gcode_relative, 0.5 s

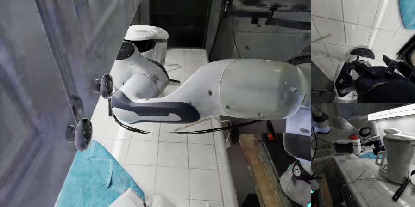R 638 -209 93, 5 -37 -93, 99 14 0, 88. Camera 516 431 681, 3 -75 -66, -100 -3 0

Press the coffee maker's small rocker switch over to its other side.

G91 G1 X0.0 Y0.3 Z-0.5 A0.0 B0.0 C0.0 S88.0
